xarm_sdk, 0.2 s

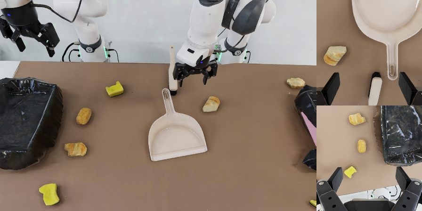R 538 -386 405, 1 -4 -100, -20 -98 4, 88. L 486 93 221, -1 -1 -100, 14 -99 1, 87. Camera 1075 -42 880, -60 1 -80, 0 100 2
right.set_servo_cartesian([537.6, -385.5, 405.4, 177.7, -1.0, -11.3])
right.set_gripper_position(850)
left.set_servo_cartesian([486.5, 93.4, 221.1, 179.4, 0.7, 8.0])
left.set_gripper_position(845)

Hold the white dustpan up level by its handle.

left.set_servo_cartesian([477.8, 35.2, 160.0, 180.3, 0.1, 10.9])
